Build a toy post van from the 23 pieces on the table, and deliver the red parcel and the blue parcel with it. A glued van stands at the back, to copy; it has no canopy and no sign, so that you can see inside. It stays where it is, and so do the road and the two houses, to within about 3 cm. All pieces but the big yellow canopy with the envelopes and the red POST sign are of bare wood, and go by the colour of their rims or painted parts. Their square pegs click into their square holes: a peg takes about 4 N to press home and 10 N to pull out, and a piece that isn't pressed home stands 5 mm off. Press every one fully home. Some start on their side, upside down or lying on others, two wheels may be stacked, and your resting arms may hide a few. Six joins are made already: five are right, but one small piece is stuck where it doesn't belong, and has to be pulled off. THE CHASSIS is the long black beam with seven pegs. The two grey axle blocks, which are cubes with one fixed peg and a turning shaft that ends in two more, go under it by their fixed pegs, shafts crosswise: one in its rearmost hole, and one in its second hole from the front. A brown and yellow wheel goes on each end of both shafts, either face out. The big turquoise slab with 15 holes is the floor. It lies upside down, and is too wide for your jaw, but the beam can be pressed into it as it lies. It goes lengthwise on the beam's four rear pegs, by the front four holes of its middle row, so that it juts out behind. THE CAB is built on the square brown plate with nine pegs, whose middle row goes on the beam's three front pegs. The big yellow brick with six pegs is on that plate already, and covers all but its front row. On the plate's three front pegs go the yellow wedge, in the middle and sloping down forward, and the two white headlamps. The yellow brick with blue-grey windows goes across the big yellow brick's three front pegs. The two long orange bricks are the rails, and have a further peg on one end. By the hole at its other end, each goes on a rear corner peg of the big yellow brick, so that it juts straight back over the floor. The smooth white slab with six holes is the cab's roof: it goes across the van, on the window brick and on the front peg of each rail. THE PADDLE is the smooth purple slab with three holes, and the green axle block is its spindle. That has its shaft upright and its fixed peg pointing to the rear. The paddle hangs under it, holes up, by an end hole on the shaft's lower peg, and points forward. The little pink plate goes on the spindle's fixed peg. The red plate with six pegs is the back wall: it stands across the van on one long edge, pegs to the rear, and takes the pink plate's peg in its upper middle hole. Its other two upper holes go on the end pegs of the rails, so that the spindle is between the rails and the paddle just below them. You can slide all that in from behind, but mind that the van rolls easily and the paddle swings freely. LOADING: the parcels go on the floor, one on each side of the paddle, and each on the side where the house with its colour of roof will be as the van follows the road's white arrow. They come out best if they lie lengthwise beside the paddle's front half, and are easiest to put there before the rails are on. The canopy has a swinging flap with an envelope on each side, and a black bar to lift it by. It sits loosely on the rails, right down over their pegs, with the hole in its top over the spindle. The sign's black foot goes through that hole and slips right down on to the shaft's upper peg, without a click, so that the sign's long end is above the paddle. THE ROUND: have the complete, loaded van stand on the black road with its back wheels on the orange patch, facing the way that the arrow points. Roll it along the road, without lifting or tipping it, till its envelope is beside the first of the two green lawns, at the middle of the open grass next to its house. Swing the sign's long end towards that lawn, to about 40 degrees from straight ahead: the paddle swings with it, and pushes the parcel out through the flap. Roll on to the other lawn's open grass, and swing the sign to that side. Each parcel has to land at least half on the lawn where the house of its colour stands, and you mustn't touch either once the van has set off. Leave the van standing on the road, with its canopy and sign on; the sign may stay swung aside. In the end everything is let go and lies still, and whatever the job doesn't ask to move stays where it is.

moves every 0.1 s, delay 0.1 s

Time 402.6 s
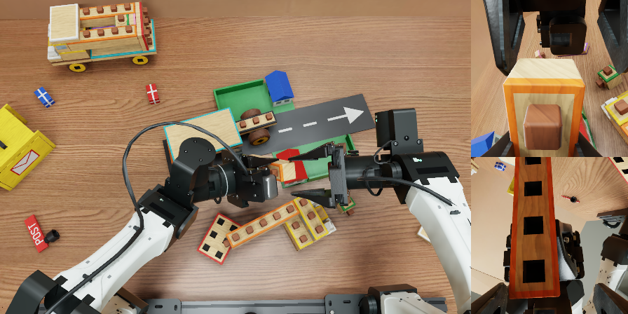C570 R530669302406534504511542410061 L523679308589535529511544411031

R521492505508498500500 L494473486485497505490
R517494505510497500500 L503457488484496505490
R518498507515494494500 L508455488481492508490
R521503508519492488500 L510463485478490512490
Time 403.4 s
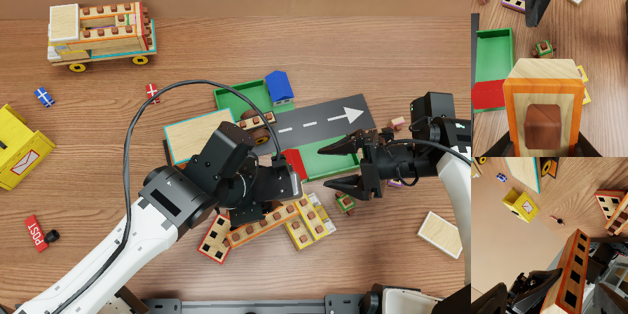C570 R544667306417555507535563431061 L524671290564577505515494401031

R542528514534479455500 L510526481484478538490
R543525514534479453500 L510536482490478540490
R545522514533479452500 L507549484497480538490
R545521513531479451500 L506557487502482535490
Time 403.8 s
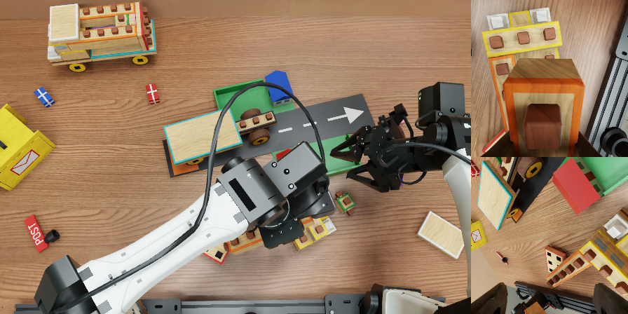C570 R555674311444581519573559465061 L528684279524597494532487406031

R546525511525480449500 L505552494504486525490
R547529508521482448500 L506545499505489516490
R544527506516486453500 L504529503505492508490
R541522504512490458500 L502521502504494505490
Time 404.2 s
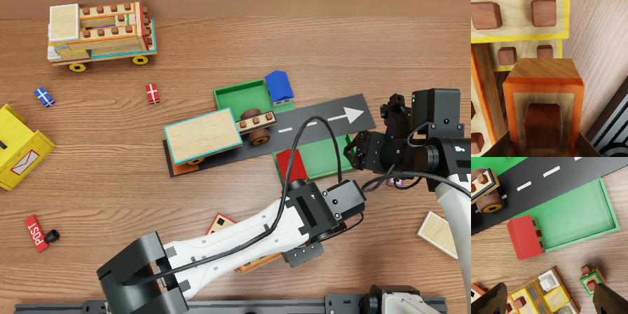C570 R565679316479590538597524496061 L532699276505600497542495409031

R530516501506494471500 L496514500503496505490
R521511498501498482500 L494511500502497504490
R513508497499500489500 L493508500502498504490
R508507497499501493500 L493507500501498504490
